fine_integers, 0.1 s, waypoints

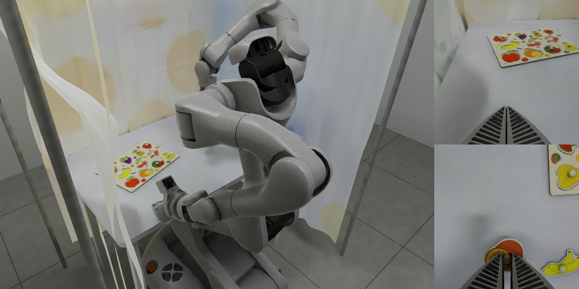R 211 -160 67, 0 0 -100, 99 13 0, 10. L 44 238 61, 79 -8 -60, -10 -99 0, 0. Base. Camera -710 673 895, 59 -57 -56, -69 -72 0
21139,-16043,6733,-20752,-23564,-43,1022,4439,23794,6101,27652,-1434,13786,0,0,0,0

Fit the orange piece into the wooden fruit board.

22236,-12032,7275,-19382,-24755,-45,356,4444,23848,6118,27641,-1371,13696,0,-11,-13,0
